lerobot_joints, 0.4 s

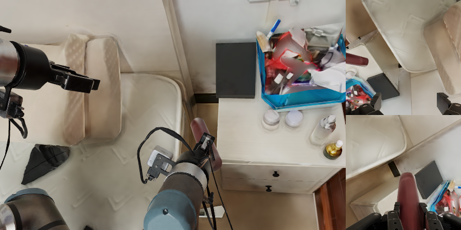R joints 112 -101 137 -169 -91 115, 411 49 709, 65 22 -73, 76 -16 63, 34. L joints 72 -126 110 -103 -82 -16, 376 304 910, 49 -2 -87, 1 100 -2, 87. Camera 218 -119 1356, 32 38 -87, 50 -85 -19
{"right_j1.pos": 111.5, "right_j2.pos": -100.9, "right_j3.pos": 136.6, "right_j4.pos": -168.6, "right_j5.pos": -91.5, "right_j6.pos": 115.4, "right_grip.pos": 39, "left_j1.pos": 71.8, "left_j2.pos": -126.2, "left_j3.pos": 110.4, "left_j4.pos": -102.8, "left_j5.pos": -82.1, "left_j6.pos": -16.2, "left_grip.pos": 100}

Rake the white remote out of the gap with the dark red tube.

{"right_j1.pos": 109.5, "right_j2.pos": -82.6, "right_j3.pos": 124.9, "right_j4.pos": -182.0, "right_j5.pos": -88.1, "right_j6.pos": 136.5, "right_grip.pos": 0, "left_j1.pos": 71.8, "left_j2.pos": -126.2, "left_j3.pos": 110.4, "left_j4.pos": -102.8, "left_j5.pos": -82.1, "left_j6.pos": -16.2, "left_grip.pos": 100}
